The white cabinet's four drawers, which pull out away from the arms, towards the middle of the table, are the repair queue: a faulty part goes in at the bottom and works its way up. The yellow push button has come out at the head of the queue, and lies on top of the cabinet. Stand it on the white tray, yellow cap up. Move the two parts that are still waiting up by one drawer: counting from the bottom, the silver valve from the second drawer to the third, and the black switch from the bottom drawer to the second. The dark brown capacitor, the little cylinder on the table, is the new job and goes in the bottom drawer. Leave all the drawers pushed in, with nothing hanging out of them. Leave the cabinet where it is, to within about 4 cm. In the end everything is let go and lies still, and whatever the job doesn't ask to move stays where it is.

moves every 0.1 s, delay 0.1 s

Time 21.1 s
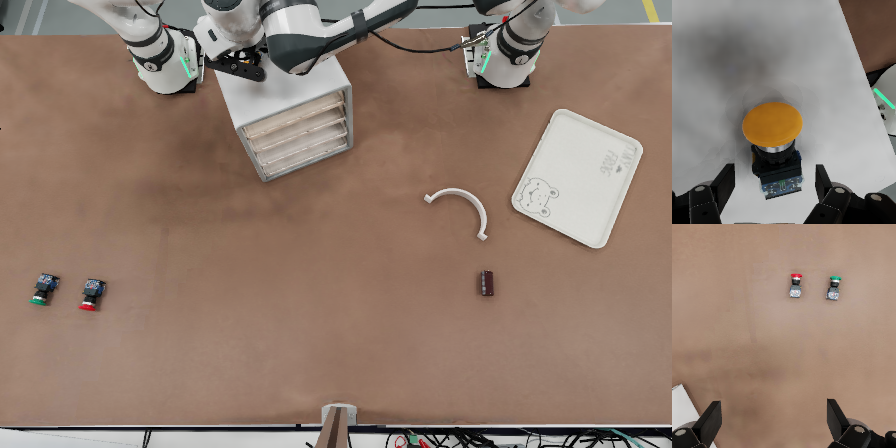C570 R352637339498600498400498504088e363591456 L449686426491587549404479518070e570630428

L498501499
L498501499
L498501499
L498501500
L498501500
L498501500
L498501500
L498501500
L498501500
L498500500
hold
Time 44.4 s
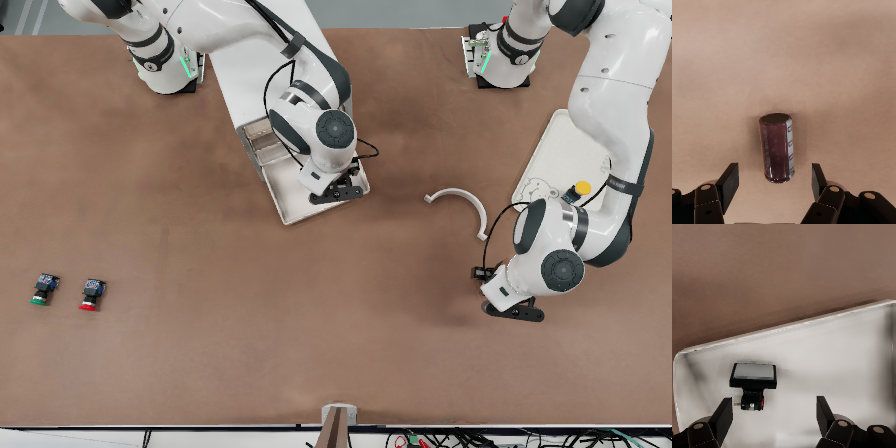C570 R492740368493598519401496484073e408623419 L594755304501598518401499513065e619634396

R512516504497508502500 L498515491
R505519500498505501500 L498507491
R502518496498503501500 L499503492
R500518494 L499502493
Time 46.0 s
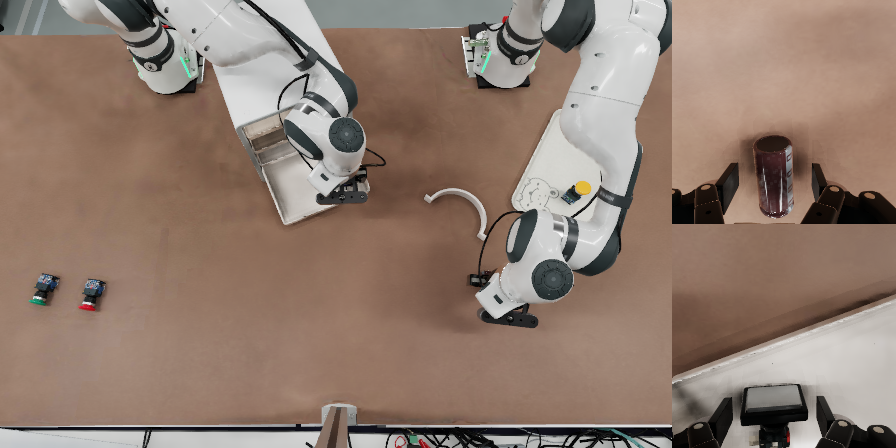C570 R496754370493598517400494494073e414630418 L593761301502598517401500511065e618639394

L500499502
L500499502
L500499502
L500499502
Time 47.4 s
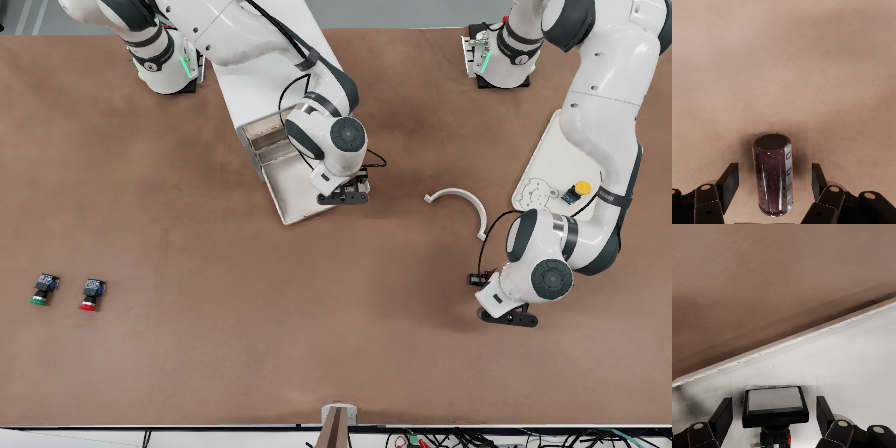C570 R496754370493598516400494494073e414630419 L593761302502598518401500511065e618639394

hold
hold
hold
hold
R500500500501500500460 L500501499500500501460
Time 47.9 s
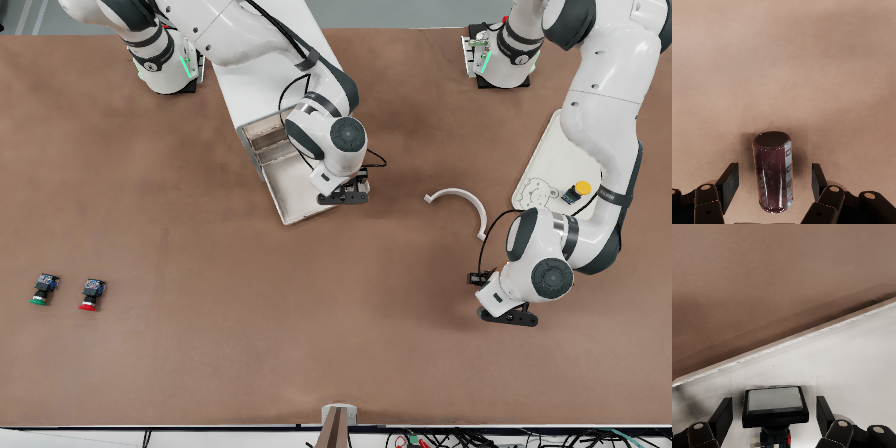C570 R496754370493598516400494494073e414630419 L593760302502598518401500511065e618639394

R500500500501500500460 L500501499500500501460
R500500500500500499460 L500501499500500501460
R500500500500500499460 L500501499500500501460
R500501500500500499460 L500501499500500501468
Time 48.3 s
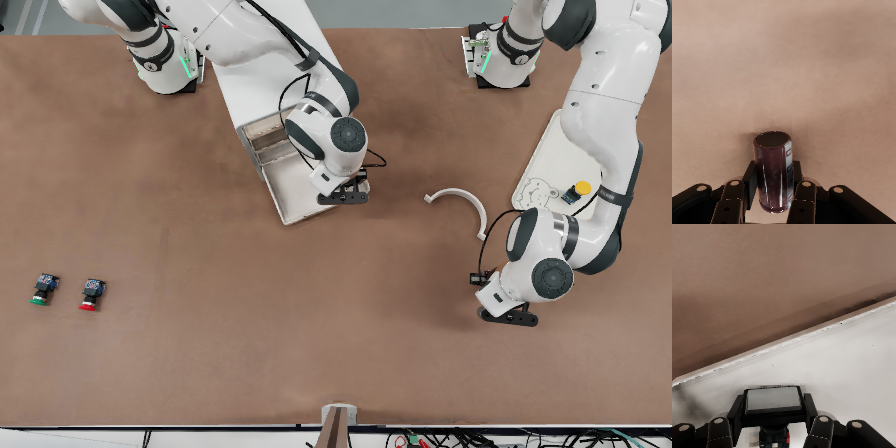C570 R496754370492598516400493494053e414630419 L593760302502598518401500511032e618639394

R500501500500500499460 L500501499500500501469
R500501500500500499460 L499501499500500500469
L499501499500500500469
L499501499
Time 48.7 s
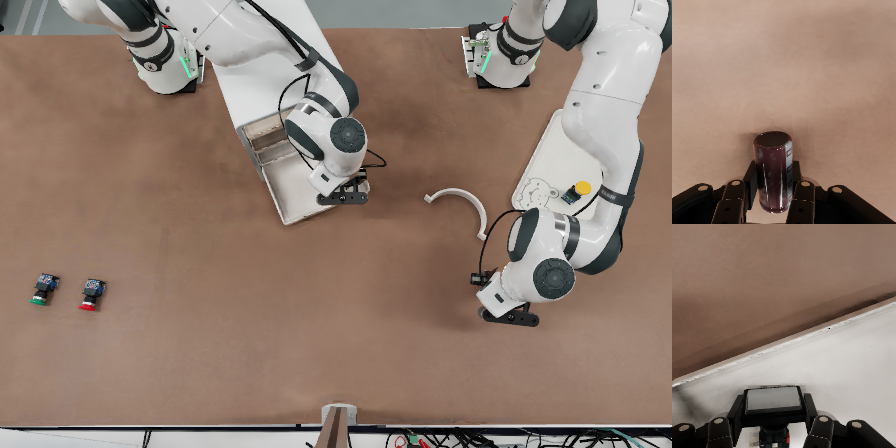C570 R496754369492598516400493494053e414630418 L593760302502598518401500511031e618639394

hold
R501501502
R501501502
R500501502
R500501502
R500501502
R500501502
R500501502
R500501502
R500501502
R500501502
R500501502
R500501502
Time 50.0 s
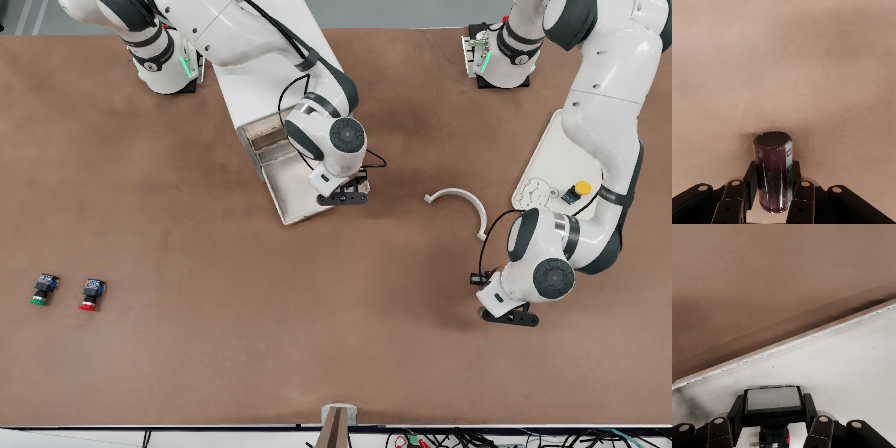C570 R497754369493598516400494494053e414630418 L593760302502598518401500511031e618639394

R500501502
R500501502
R500501502
R500501502
R500476500 L498476499
R501452498 L498452500
R493434493 L489443508500499500490
R483421489 L481439517501498500490
R469432485 L471452528501496500490
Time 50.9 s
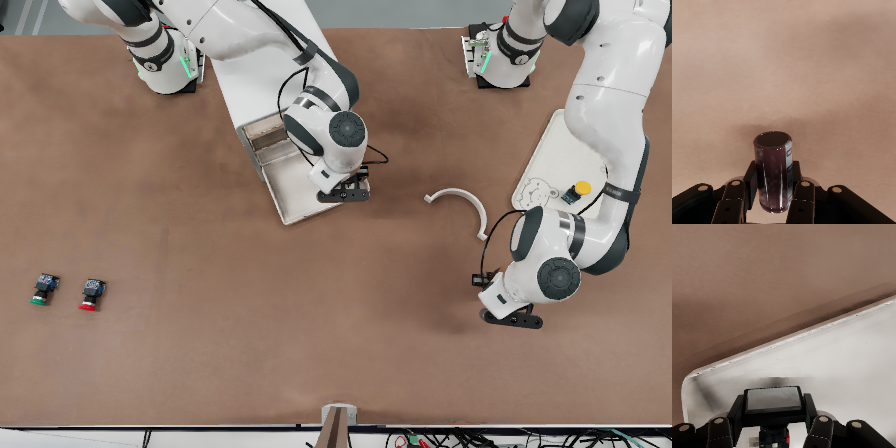C570 R497746368494599516400495494053e412627419 L592752300502599516401500511031e618636395

R458450484 L464467537502494500490
R451468486 L461481544502493500490
R457482492 L470488540502493501490
R456485493 L470490538502493501490
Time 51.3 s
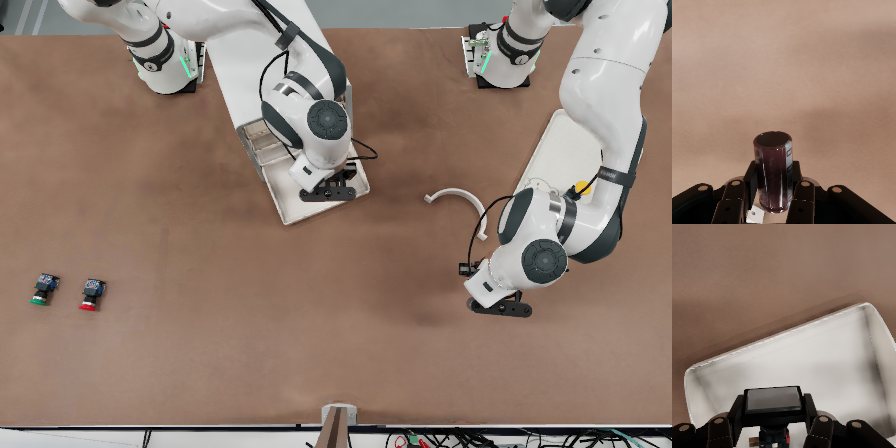C570 R488732362495599515400495494053e405619421 L581744305502599517400501508031e615630399

R456484492 L470489537501492501490
R453481490 L466488538501492501490
R460481491 L471488534500493501490
R458480489 L470487535500493502490
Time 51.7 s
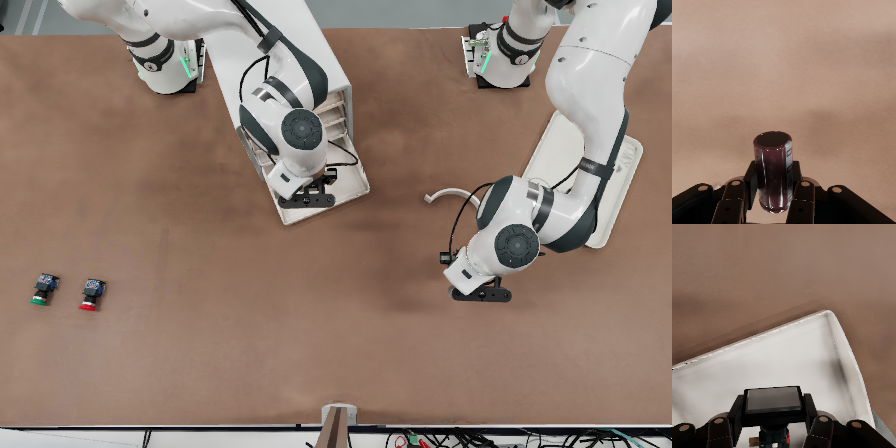C570 R477731358493598517400494494053e400615421 L571743313502598518400501503031e612627402

R456480488 L469486536500492502490
R453480486 L467486539500492502490
R460482489 L474487534500493501490
R459481489 L472487535500493501490
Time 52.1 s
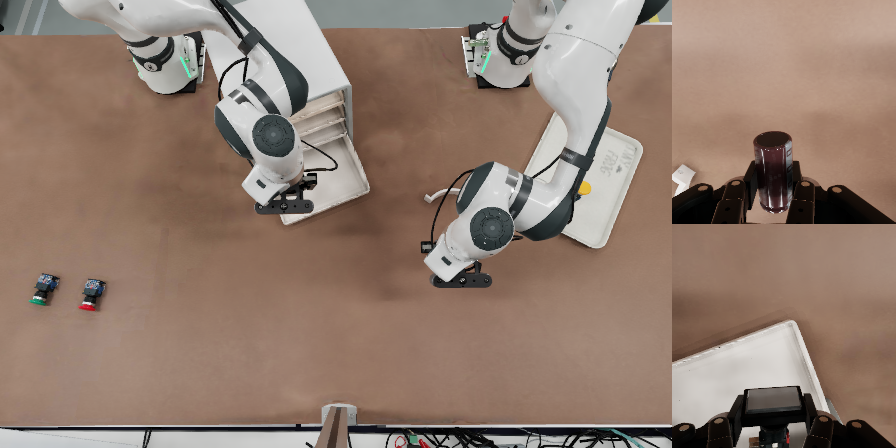C570 R465728354493598517400494494053e395611423 L560742319500599517400501498031e609624404

R457481488 L471487536501492501490
R454480487 L467487538501492501490
R460482489 L473488534501493501490
R459481488 L472488534500493501490
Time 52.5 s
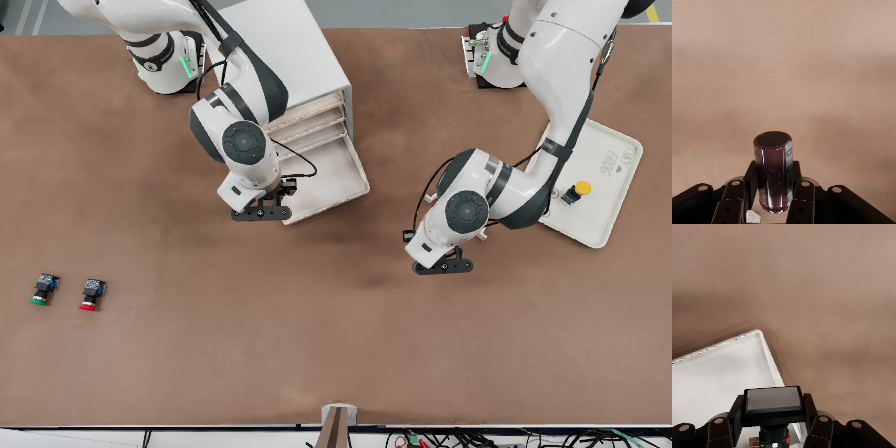C570 R454726349493598517400494494053e391608424 L550741326500598517400501493031e606622407

R458481488 L471488535500492501490
R455480487 L468487537500492501490
R461481490 L475487533500493501490
R460480489 L474487534500493501490
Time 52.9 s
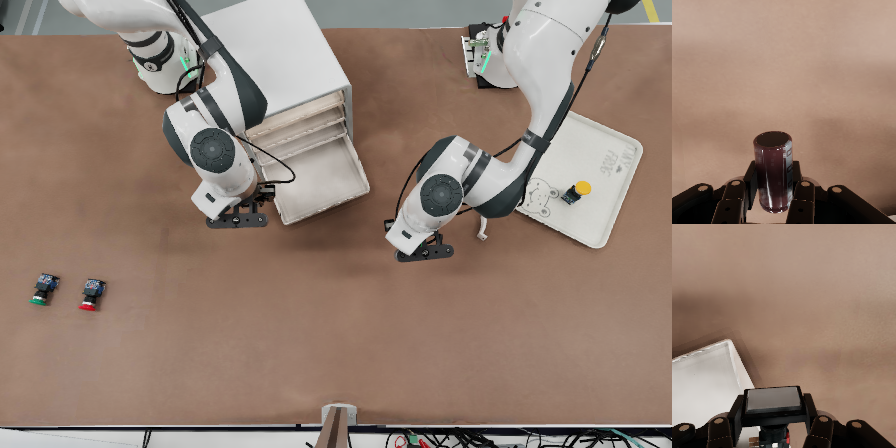C570 R443724345493598516400494494053e387606424 L539741333499599517401501488031e603621409

R458480489 L473487534501492501490
R454479488 L469487536501492501490
R461481491 L475488532501493501490
R464481493 L476489531500493501490
